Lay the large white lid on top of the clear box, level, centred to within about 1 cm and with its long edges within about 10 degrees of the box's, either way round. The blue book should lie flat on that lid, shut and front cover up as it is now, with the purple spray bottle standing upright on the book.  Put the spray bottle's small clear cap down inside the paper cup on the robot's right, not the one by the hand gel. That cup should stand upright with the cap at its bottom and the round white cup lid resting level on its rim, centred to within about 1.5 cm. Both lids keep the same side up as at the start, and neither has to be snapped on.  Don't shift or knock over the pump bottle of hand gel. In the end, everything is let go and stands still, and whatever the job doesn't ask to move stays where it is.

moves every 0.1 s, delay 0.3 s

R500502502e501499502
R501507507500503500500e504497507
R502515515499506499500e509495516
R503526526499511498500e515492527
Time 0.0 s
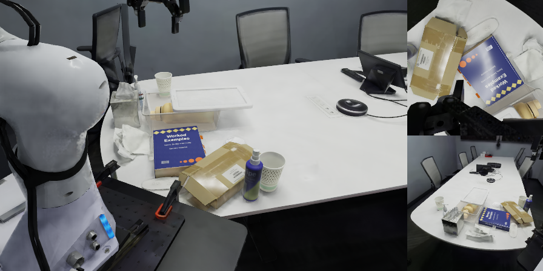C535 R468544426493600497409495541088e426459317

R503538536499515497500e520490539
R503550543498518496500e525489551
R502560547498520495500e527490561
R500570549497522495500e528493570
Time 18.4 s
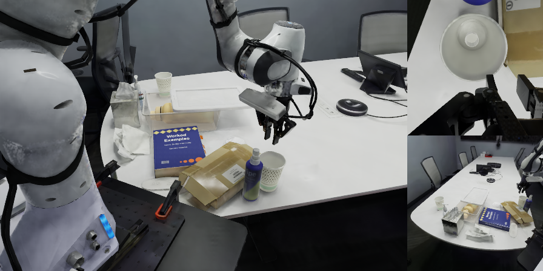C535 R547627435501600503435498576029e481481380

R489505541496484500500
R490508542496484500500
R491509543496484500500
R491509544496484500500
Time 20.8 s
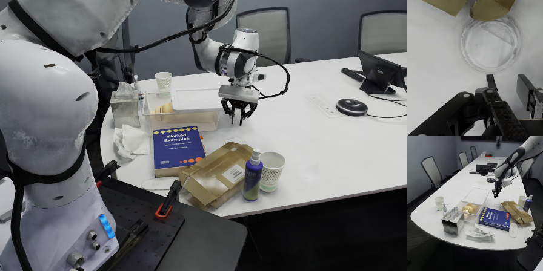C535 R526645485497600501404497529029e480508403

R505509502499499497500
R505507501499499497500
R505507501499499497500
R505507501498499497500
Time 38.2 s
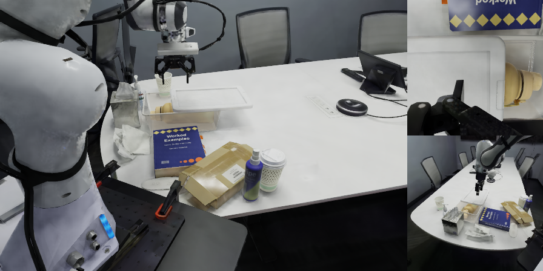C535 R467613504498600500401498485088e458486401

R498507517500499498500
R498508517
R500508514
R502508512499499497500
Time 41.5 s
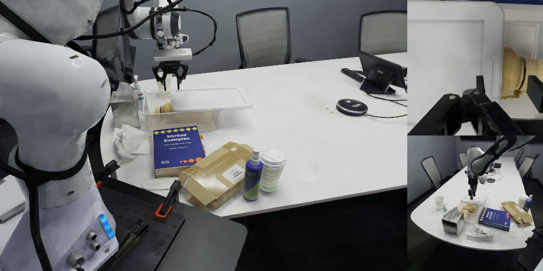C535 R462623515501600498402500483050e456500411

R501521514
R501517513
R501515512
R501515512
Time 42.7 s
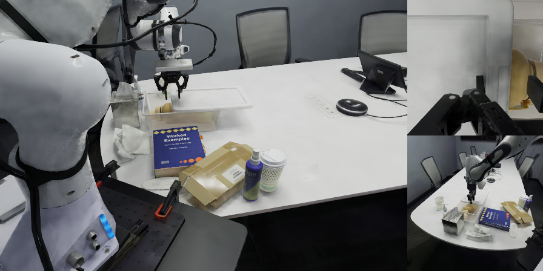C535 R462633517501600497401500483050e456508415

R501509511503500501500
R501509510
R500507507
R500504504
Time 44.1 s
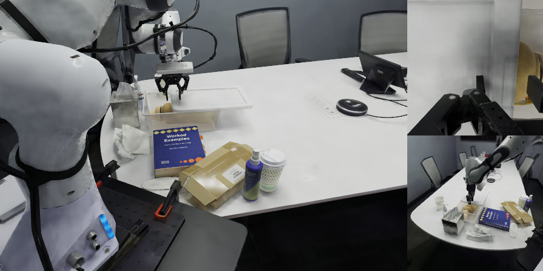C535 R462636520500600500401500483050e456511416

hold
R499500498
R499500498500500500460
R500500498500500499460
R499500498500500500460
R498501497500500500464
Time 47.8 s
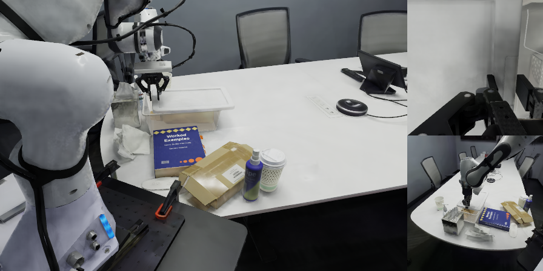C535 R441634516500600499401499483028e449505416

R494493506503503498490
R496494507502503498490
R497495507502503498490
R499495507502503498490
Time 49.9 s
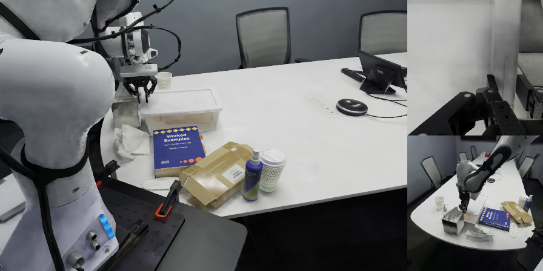C535 R431636514501600500401501485027e444504416

R502497505
R502497503
R501497502
R501497502
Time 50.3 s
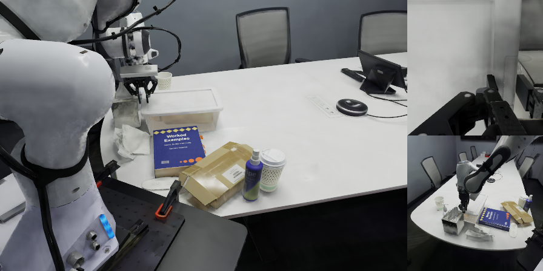C535 R432637515501600501401501486027e444505416

R501497502
R501497501
R501497500
R501498500
R501498500
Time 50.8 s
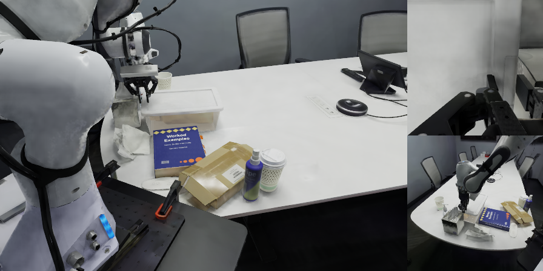C535 R432636516501600501401501486027e444506417

R500498499
R500498499
R500499499
R500499499
R500499499
R500499498
R500499498
R500497498499499500514
R500496499499499500514
R508477494499499502514
R514458489498500505507
R524457479497500509500
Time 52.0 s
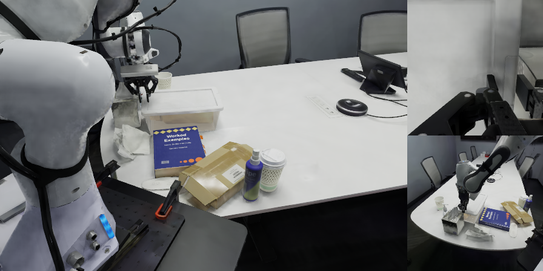C535 R432636516501600501401501486031e444505416

R530462470496500513500
R533472462496500516500
R532482459496501517500
R530487458496501517500
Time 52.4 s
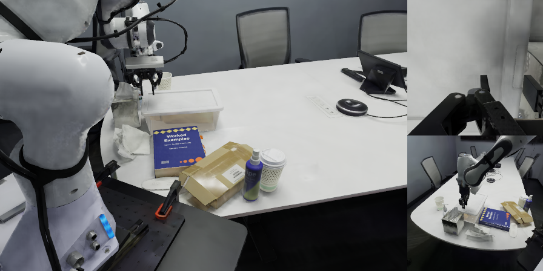C535 R438627518499600502401499484042e448502414

R527489459496500517500
R525488461496500517500
R525486463496500518500
R525485465496500517500
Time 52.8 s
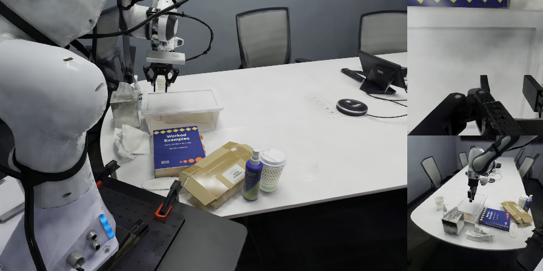C535 R452622510485599499403485484042e460496408

R525485466497500517500
R525485468497501517500
R525485470497501518500
R527486473497501518500
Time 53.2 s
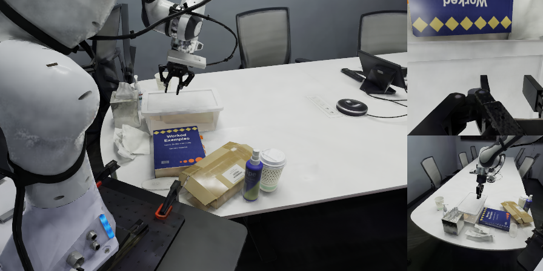C535 R464619501470595494406470483042e471495402

R528488476498501518500
R528491480498501518500
R521509486499501517500
R514523492500502515500
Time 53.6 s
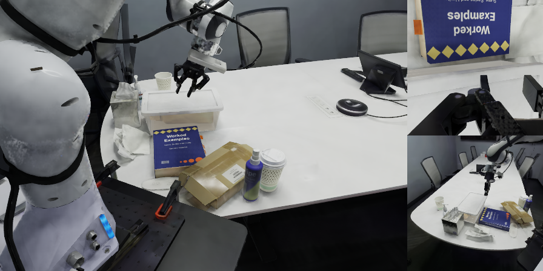C535 R476616491458590490411456484042e479496396

R506532498500502513500
R500530502500502510500
R496526505500502508500
R494521507500502506500
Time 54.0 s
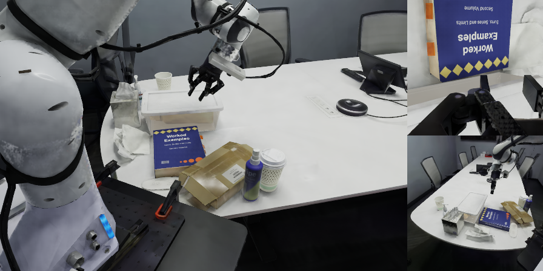C535 R486617484447584488417446484042e485500393

R494517507500502504500
R494515506500502503500
R494513506
R495513506
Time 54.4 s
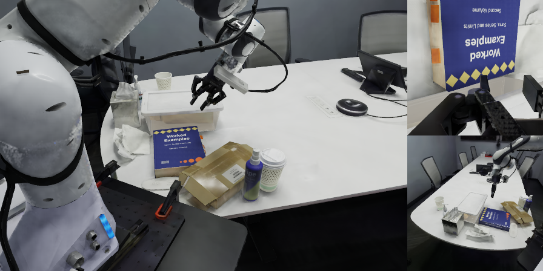C535 R487625483443581488420442485042e489507395

R495513506
R496512505
R497512505
R497512505
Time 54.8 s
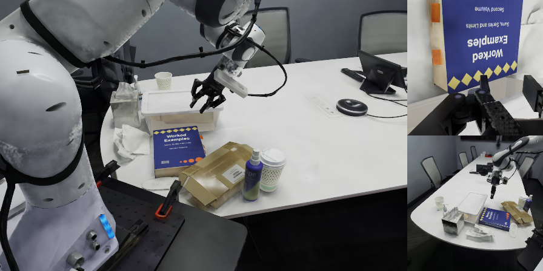C535 R487628483442580488421440485042e490510395

R497510505
R497508505
R497507505
R497506505
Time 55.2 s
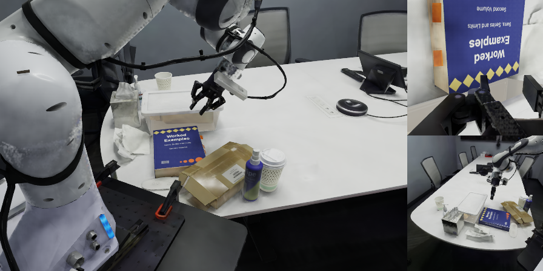C535 R486629483441580488421440485042e490511396

R497506505
R497506505
R498504505
R498502504
R499500503
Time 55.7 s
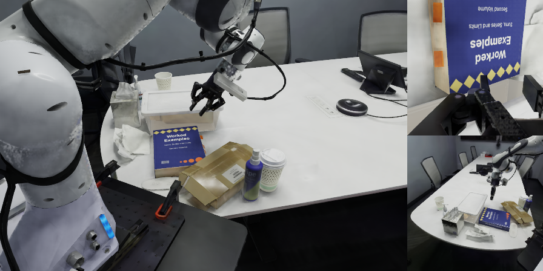C535 R486631483441580488421440485042e490512396

hold
hold
hold
hold
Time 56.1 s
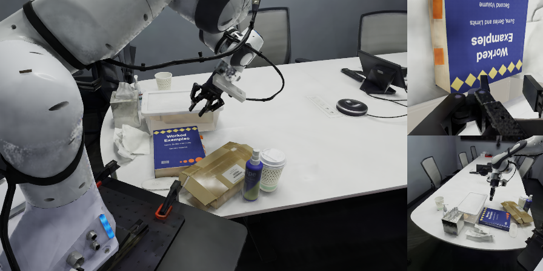C535 R486632484441580489421440486042e489513397

hold
R501513493500499500516
R503527487500499500516
R503537482500499500512
R502532484
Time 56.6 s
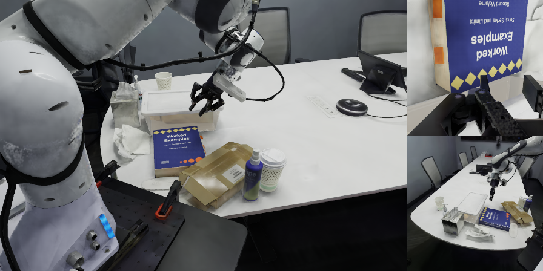C535 R486632485441580489421440486043e489513397

R499530488
R499526493
R499518496
R501518497
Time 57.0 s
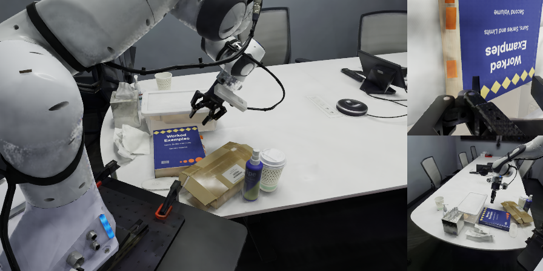C535 R487640481441580489421440487058e490517397

R502517498
R503514499
R503514499501497499500
R503513500501497499500
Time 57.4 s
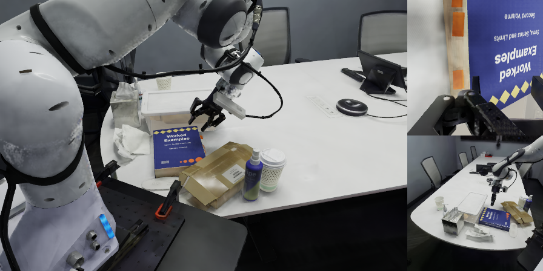C535 R486646480440579489422439487058e491520398

R503513500500497498500
R503513500500497498500
R502513499500497498500
R502514499500497498500
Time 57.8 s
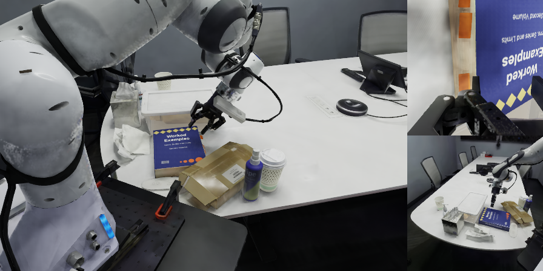C535 R486649480439579490422438487058e491523398

R503511499500497498500
R504508498500497498500
R504506498500497498500
R504504498500497498500
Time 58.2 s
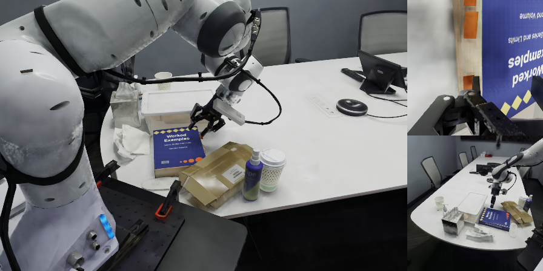C535 R486652480439579490422438487058e491525399

R503504498500497498500
R503504498500497498500
R502503498
R501502499
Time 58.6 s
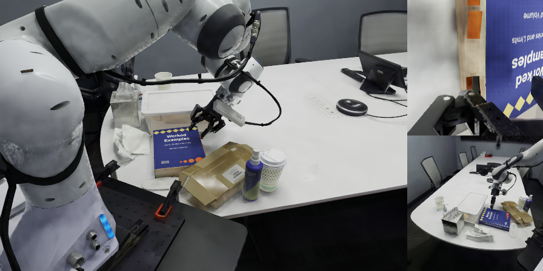C535 R486653480439579490422439487058e491526399

hold
hold
hold
hold
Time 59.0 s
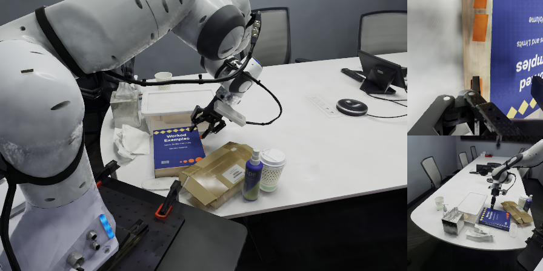C535 R487654480441580488421440486058e491526399

R495499500
R490499499
R489499498
R489498497
R489496496
R490494495
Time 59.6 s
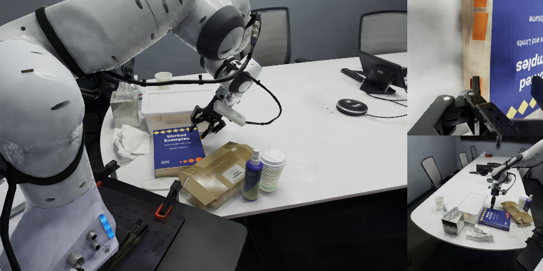C535 R486654480441580488421440485058e491526399

R491492494
R492489493
R491488491
R490486490
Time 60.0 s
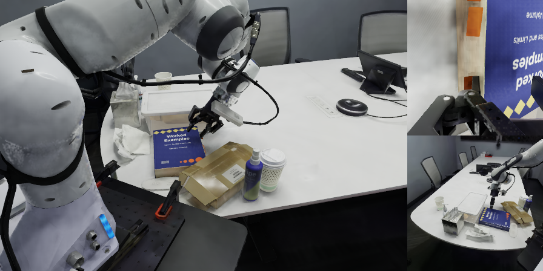C535 R484654481441580489422440484058e491526400

R490485484
R490483478
R491483473
R491483469
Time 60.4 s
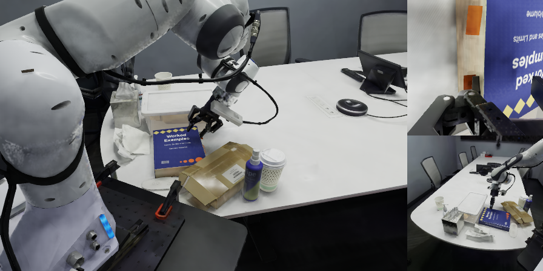C535 R484654481441580489421440484058e491525399

R491485469
R491486473
R491487476
R490488477
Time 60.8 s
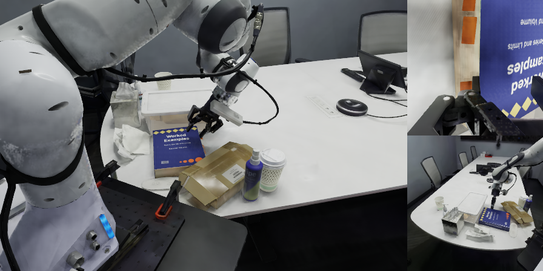C535 R484652479442581490421441484058e491522398

R490488477
R491488477
R491488479
R491489480
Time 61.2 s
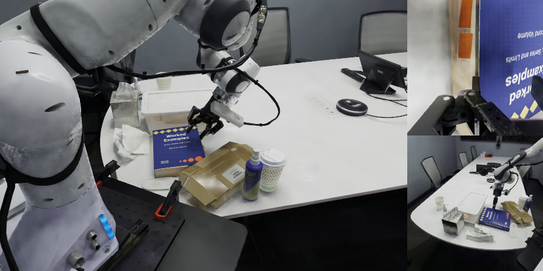C535 R484651475442580489421441485058e493519396

R491489482
R492489485
R492489486
R492489487
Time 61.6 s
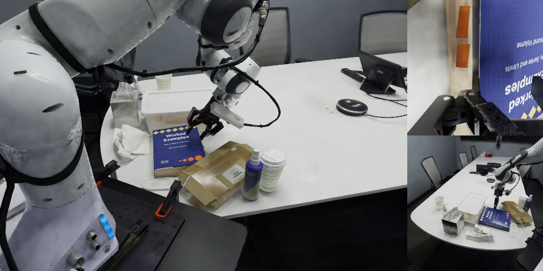C535 R484651472442580489421441485058e493517395

R492490488
R492490488
R492491488
R492493489
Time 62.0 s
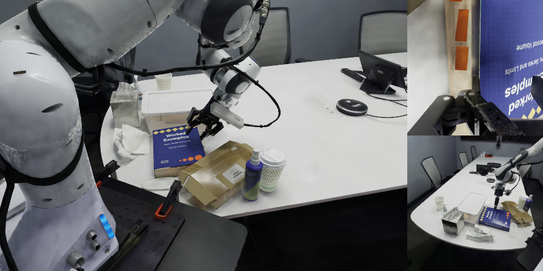C535 R484651471442581489421441485058e493516394

R491497491
R492500495
R493502499
R495503502
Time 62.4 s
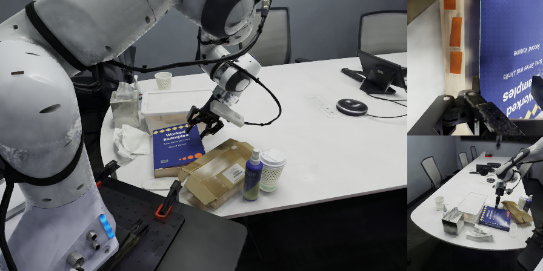C535 R484648469442581489421441485058e493513393

R498502503
R501502504
R502502505
R503502505
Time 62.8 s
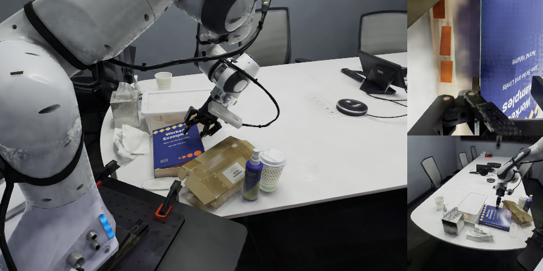C535 R482648467441580488422440486058e493512392

R503502505
R503502504
R503502504
R503502504
R503502503
R502503501
R501503500
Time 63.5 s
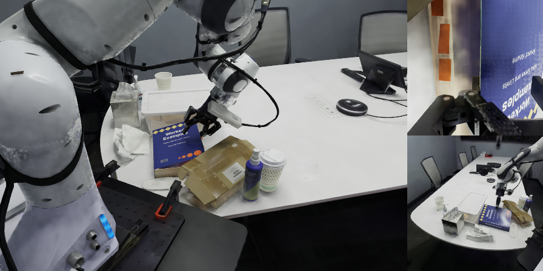C535 R481648468441580488422440485058e493512392

R501503499
R501502499
hold
hold
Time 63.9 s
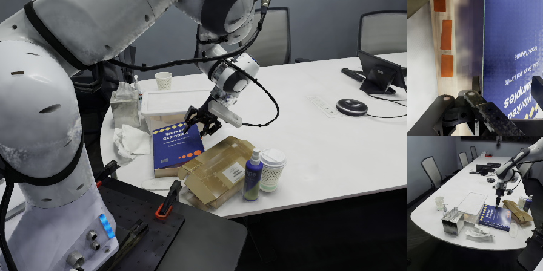C535 R482648469441580489421440485058e493513393

R501499498
R501499498
R500499498
R500499498
R500499498
R500499498
R500499498
R500499498500500500460
R500499498500500500460
R500499498500500500460
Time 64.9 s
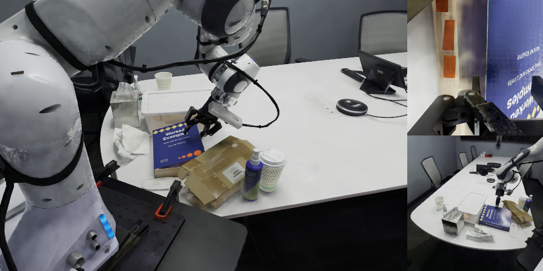C535 R482649469441580489421440486058e493513393

R499498499500500500460
R498498499500500500466
R498499500500500500471
R498500500500500500472
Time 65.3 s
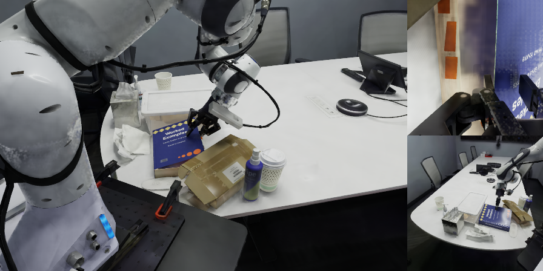C535 R482649468441580489421440486031e493513393

R498501500500500500472
R498501500
R498501500
R498501500
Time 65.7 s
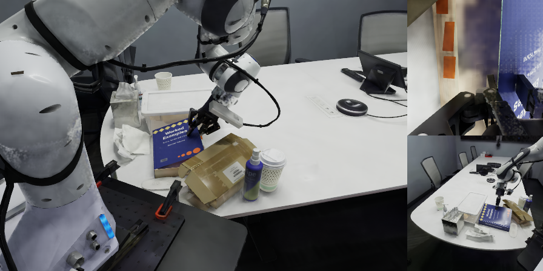C535 R482648468441580489422440486028e493513393

R498501500
R498501500
R498501500
R498501500
R498501500
R498501500
R498501500
R498501500
R498501500
R498501500
R498501500
R498501500
R498501500
R498501500
R500500496
R501498491
R502498487
R502497483
R503498479
R504499475
R504501472
R505501470
R503499472
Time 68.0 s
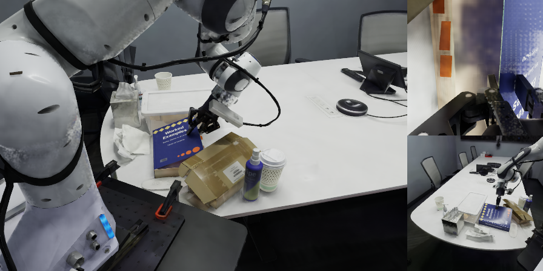C535 R482646468440579489422439486025e494512392

R501496475
R498491478
R495487480
R489479480
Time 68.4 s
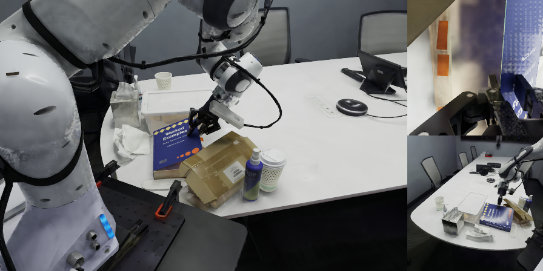C535 R482645465440579490422439487024e494509390

R484472479499498499478
R478469480499499499480
R473468482499499499482
R469470485499499497485
